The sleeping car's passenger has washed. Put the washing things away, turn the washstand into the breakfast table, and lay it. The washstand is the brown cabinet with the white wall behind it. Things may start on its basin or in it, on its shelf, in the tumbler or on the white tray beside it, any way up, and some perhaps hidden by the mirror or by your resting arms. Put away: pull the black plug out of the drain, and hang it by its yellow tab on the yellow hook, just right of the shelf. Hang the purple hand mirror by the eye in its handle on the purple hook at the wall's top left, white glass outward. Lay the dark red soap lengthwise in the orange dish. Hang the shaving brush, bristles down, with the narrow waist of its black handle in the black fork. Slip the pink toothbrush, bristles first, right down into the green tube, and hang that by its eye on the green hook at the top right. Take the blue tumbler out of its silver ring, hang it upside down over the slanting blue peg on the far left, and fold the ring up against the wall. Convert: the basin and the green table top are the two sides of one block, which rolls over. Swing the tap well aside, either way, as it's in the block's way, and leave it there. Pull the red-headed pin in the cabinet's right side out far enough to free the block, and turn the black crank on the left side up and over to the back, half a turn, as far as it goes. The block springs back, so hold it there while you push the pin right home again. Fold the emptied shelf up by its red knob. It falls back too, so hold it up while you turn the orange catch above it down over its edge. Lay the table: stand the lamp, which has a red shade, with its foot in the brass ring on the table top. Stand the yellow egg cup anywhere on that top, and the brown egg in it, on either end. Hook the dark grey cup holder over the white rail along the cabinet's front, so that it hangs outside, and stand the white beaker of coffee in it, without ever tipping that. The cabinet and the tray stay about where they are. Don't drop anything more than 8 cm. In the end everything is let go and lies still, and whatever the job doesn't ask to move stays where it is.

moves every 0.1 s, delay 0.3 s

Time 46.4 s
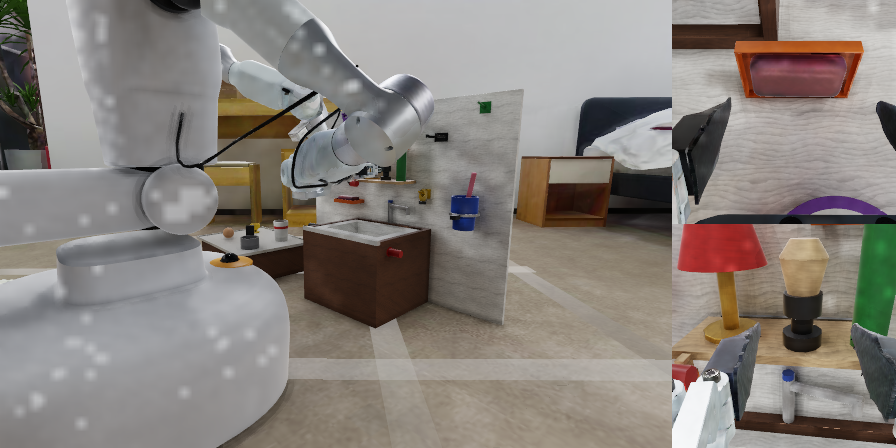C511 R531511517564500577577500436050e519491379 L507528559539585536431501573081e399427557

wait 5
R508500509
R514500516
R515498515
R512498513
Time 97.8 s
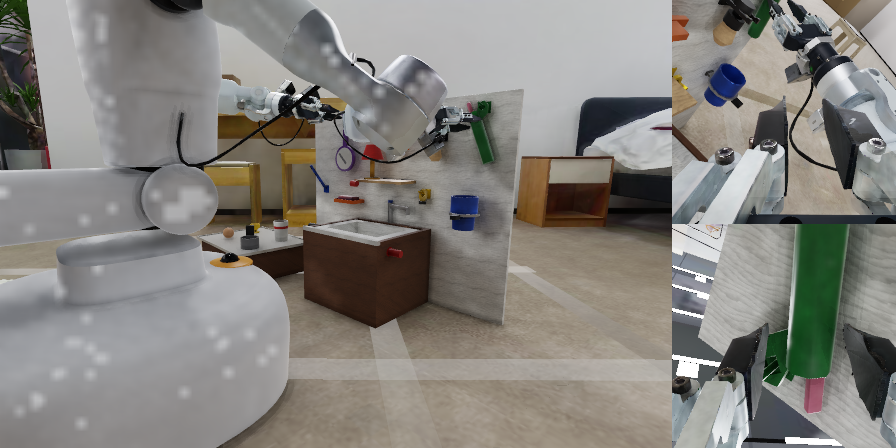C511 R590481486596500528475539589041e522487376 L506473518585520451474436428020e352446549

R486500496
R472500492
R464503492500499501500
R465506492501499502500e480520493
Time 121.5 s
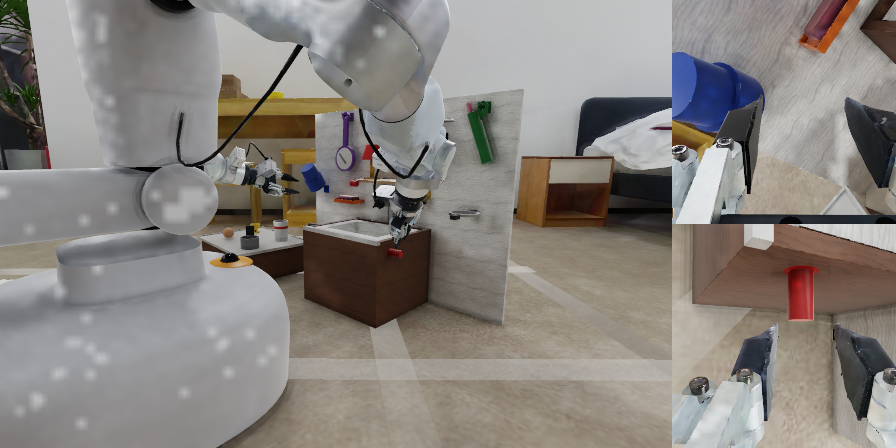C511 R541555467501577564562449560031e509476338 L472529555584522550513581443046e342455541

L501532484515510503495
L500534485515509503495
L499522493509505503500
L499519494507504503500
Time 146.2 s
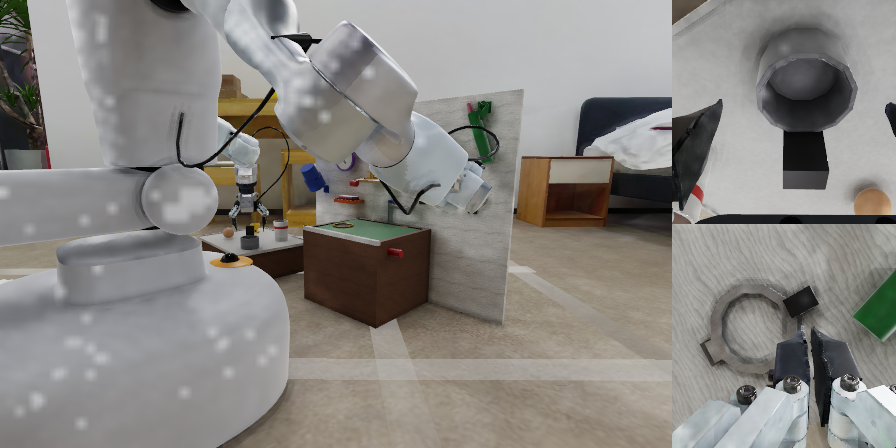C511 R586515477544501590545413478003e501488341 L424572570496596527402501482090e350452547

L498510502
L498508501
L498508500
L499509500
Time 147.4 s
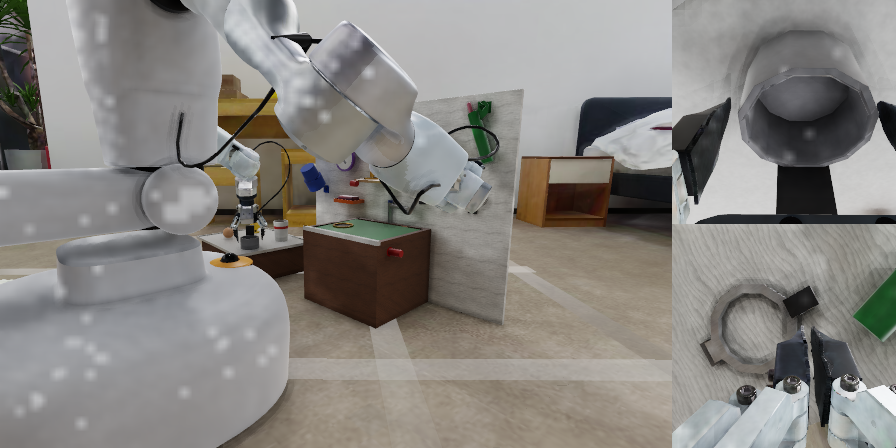C511 R586515477544501590545413478003e501488341 L423582573496596526402500482065e353456547

L500500499500500500485
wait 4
L501489498
L501477497500501500490
L510475490500504499490
L517480480499508500490
L520486472499509500490
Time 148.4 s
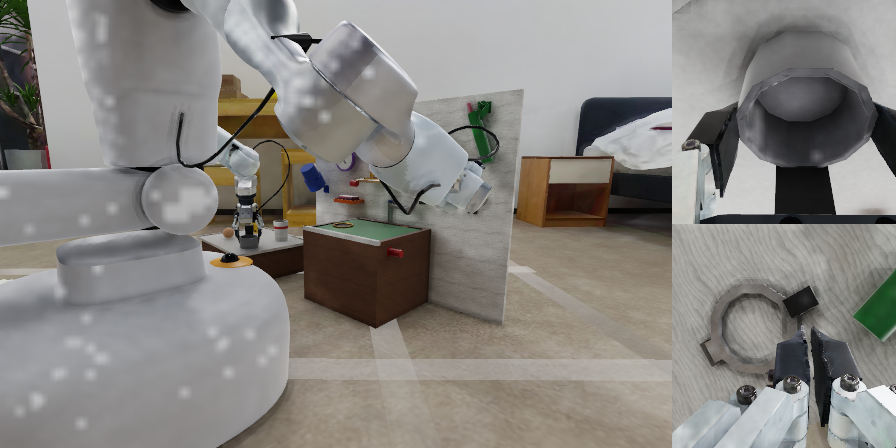C511 R586515477544501590545413478003e501488341 L422578572495596526401499483066e352455547

L520487472500509500490
L519488472499509500490
L520487473499509500490
L519487474500509500490
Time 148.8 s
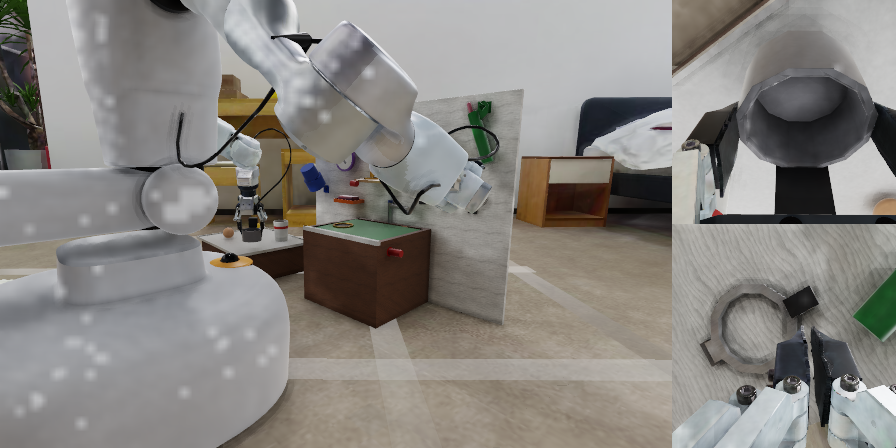C511 R586515477544501590545413478003e501488341 L427573564497597526400499492066e352454548

L520488472500509500490
L520489472499510500490
L522489473499510500490
L522490475500510500490
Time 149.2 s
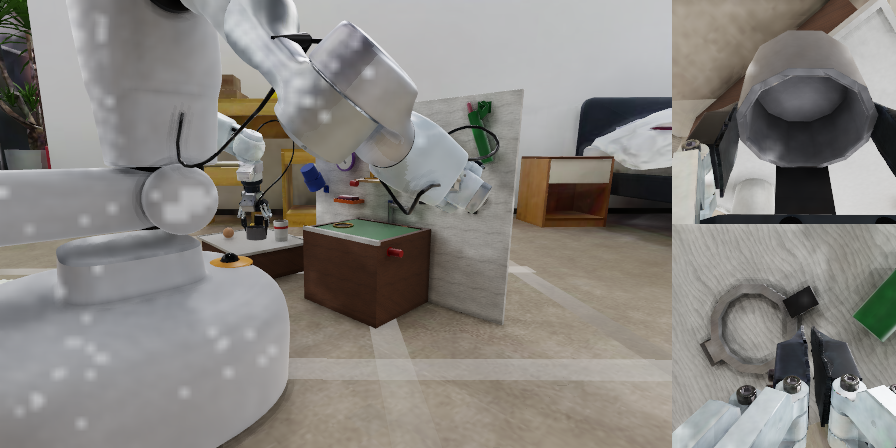C511 R586515477544501590545413478003e501488341 L435568551499597525400498507066e356456549

L523491475500510499490
L522492475499510500490
L523492475499511500490
L525492476500511499490
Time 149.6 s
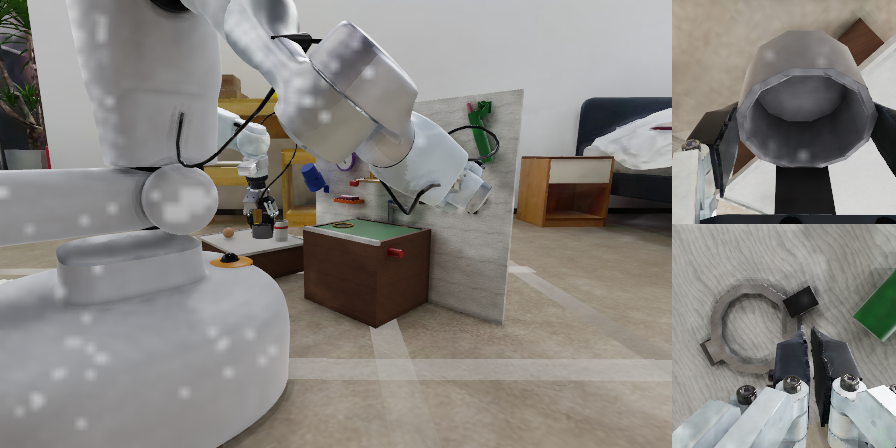C511 R586515477544501590545413478003e501488341 L443564540503597524402498521066e362459550

L525493477500511499490
L525494477500511499490
L526495478500511499490
L526496478500511500490
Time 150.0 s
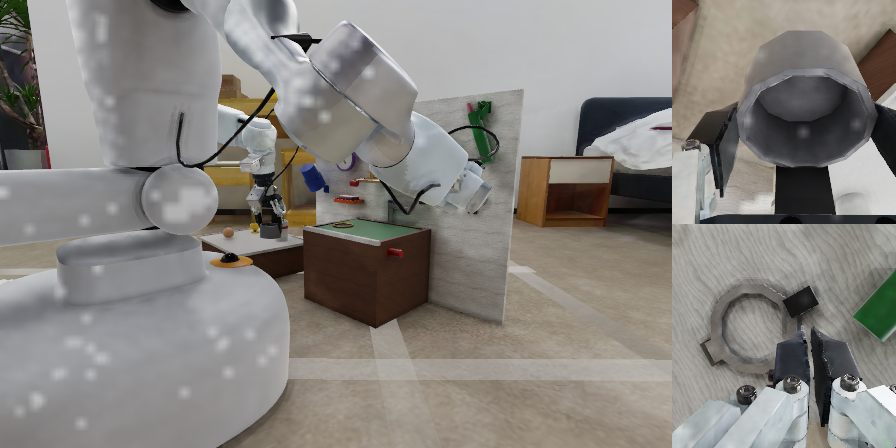C511 R586515477544501590545413478003e501488341 L452562529506597522407498536066e370463551

L527496480500511500490
L527496481500511499490e531497504
L527497482500511499490e532493504
L524497484501511499490
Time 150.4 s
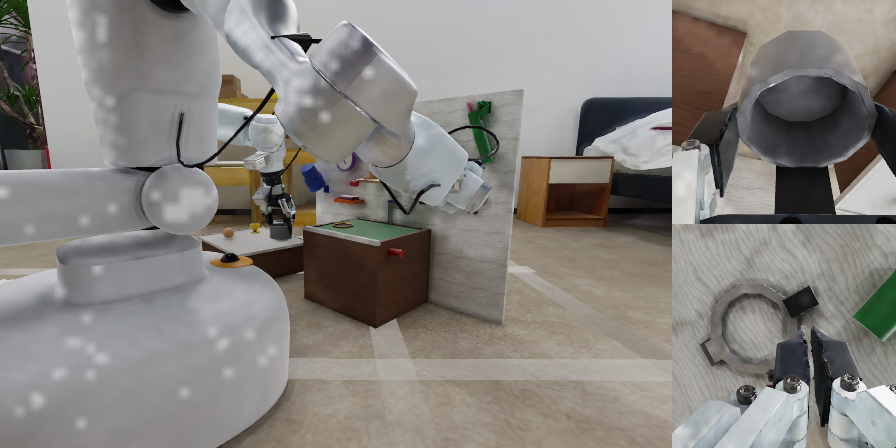C511 R586515477544501590545413478003e501488341 L462560519510598519414499551066e381466551

L520498487500509499490
L517498490500507500490
L511498496501503500490e518489503
L509498497501502500490e517486504
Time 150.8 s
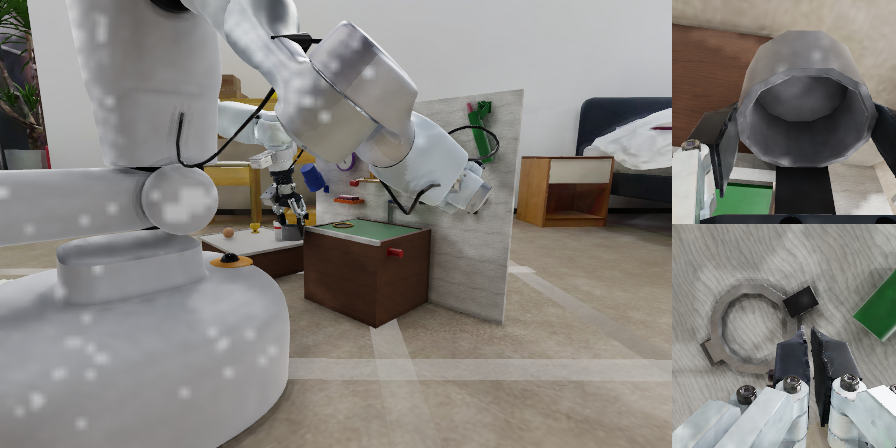C511 R586515477544501590545413478003e501488341 L471560512514598517422500562066e391466552

L509499498501503500490
L509499496500504499490
L507499497500503499490
L507498498501502500490e513488502
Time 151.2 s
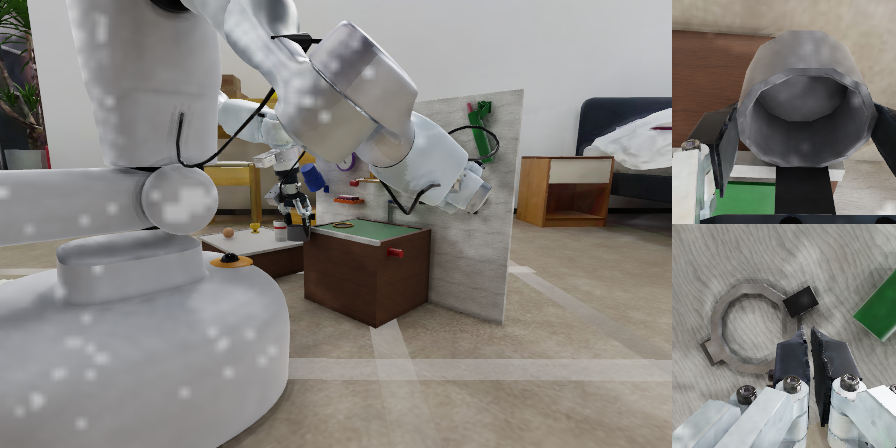C511 R586515477544501590545413478003e501488341 L475559508515598516425500567066e397464552

L508498498501502500490e516485503
L509498500501503499490
L506499500
L504499501
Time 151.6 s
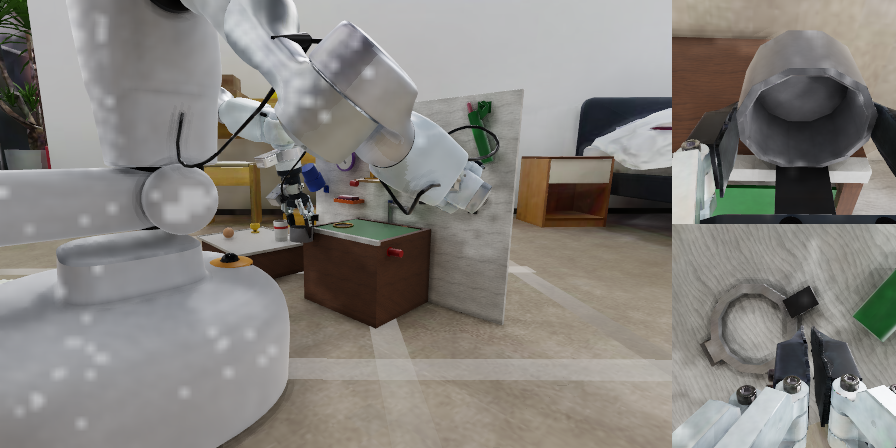C511 R586515477544501590545413478003e501488341 L477559506516598515428501570066e401462552

L503499503e505493501
L502499503e504493501
L502498504
L501499502
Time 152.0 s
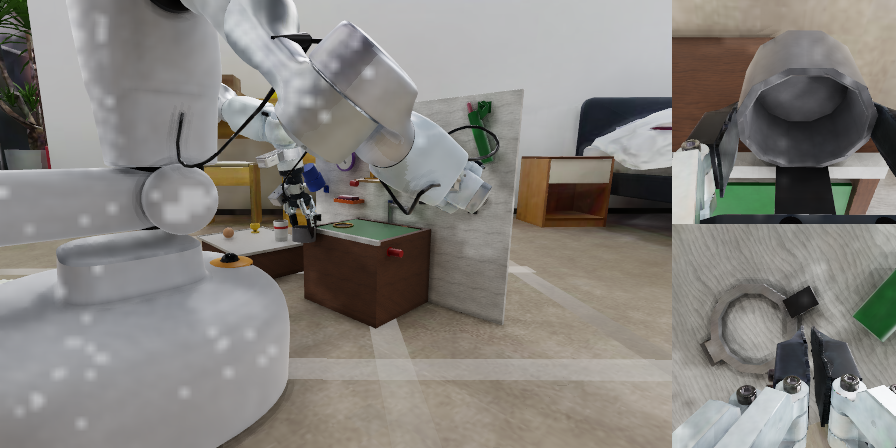C511 R586515477544501590545413478003e501488341 L479559505516598515430501572066e403460552

hold
hold
hold
hold
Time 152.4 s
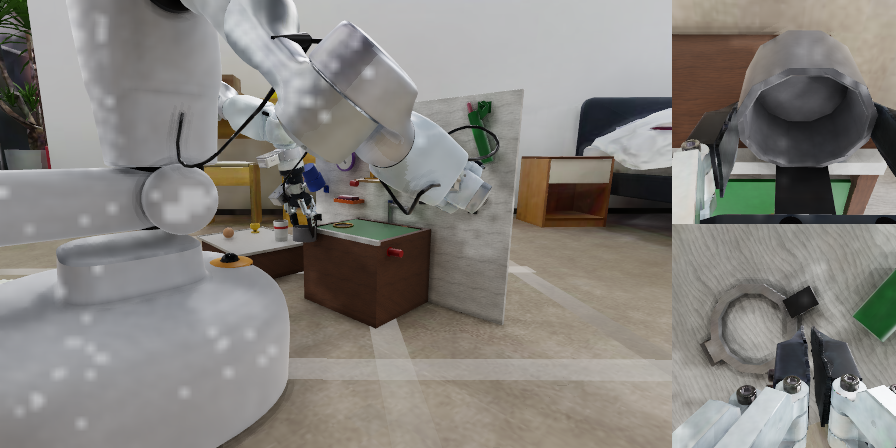C511 R586515477544501590545413478003e501488341 L479559505517597515430501571066e404459553

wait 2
L500503499501501499490
L501506499
L499508498501501499490
L499508500
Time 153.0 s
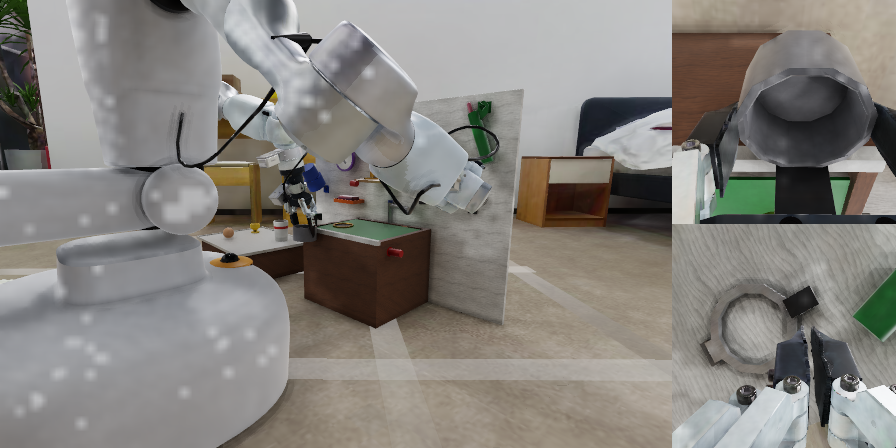C511 R586515477544501590545413478003e501488341 L480559506517597516430501571066e404459553

L498509499e506494500
L499508499e508493501
L499507501
L499507501
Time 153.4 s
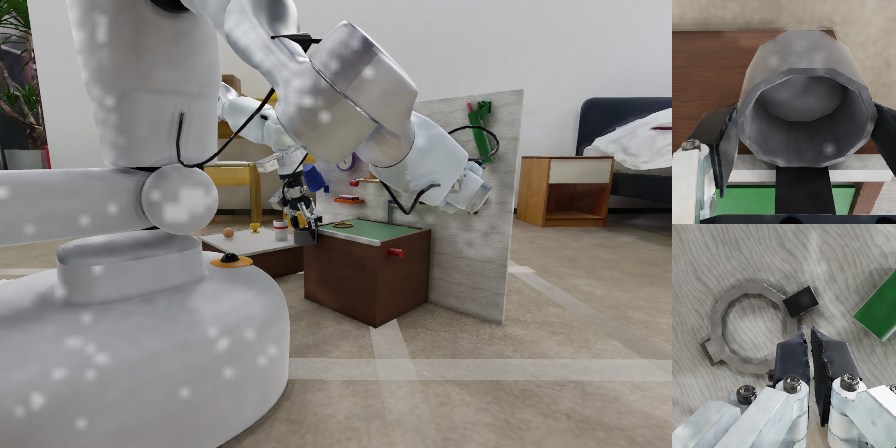C511 R586515477544501590545413478003e501488341 L480562505519597516431501572066e405459552

L500507501
L499508500
L499508499
L499508499e505498499
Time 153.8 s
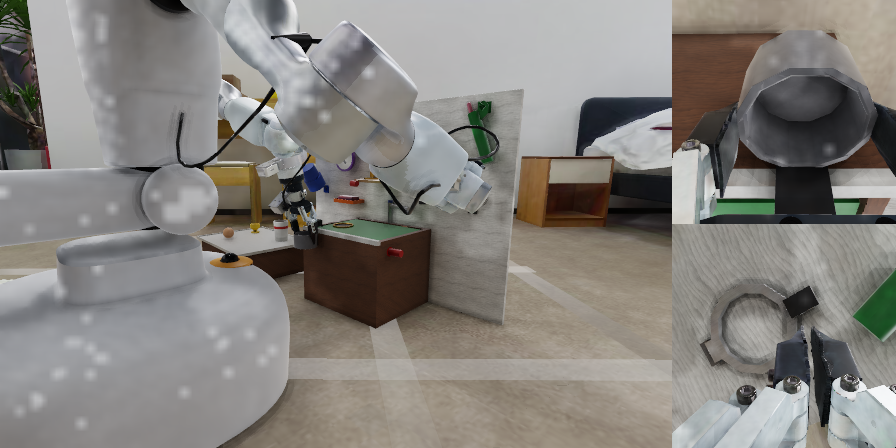C511 R586515477544501590545413478003e501488341 L480564506519597517431501572066e407458552

L499508499e505498499
L498508501
L499507500
L499505500
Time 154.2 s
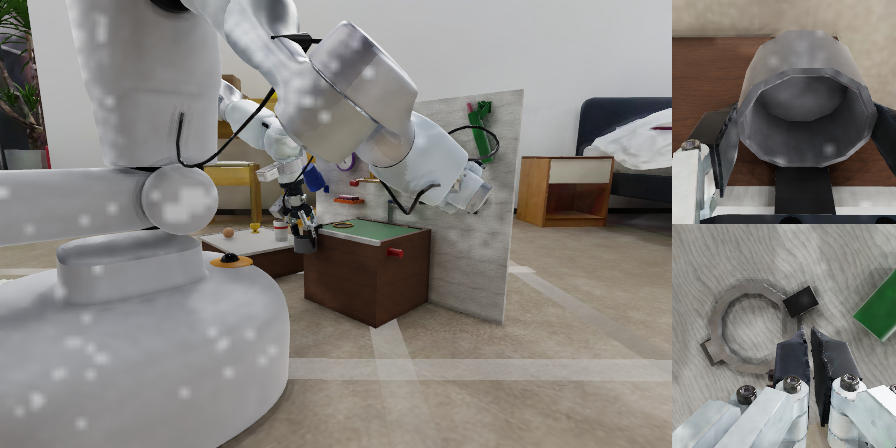C511 R586515477544501590545413478003e501488341 L480567505519597517431501572066e408459552

L499502499
hold
hold
hold
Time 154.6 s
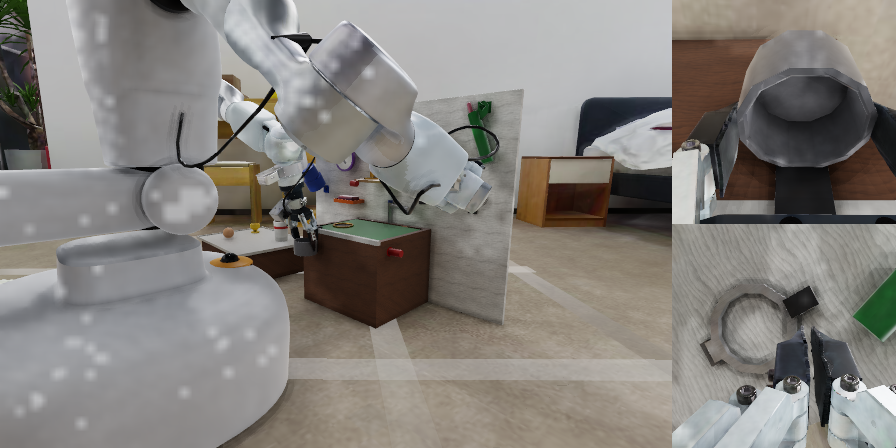C511 R586515477544501590545413478003e501488341 L480569506519597517431501572066e408459552

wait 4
R490499510501499505500 L500500500500500500514
R479497519503499511500 L500500500500500500514
R472495525504498513506 L497486497500500500512
R470497526503498512506 L494471495
R482498516502499507505 L499476496
